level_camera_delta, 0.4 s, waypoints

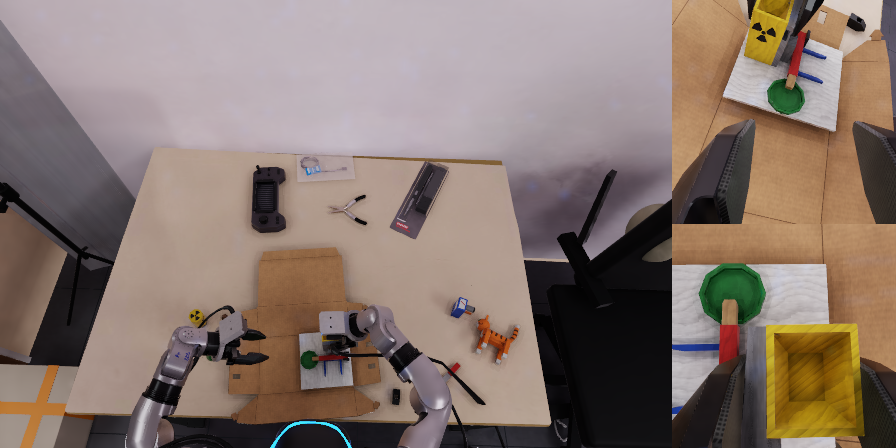R 2 1019 252, -61 79 -5, -7 1 100, 44. L -148 952 212, 86 51 6, 24 -30 -92, 48. Camera 1098, 1 87 48, 100 -2 0

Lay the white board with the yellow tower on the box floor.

R498506500500500501486 L500500500500500501501
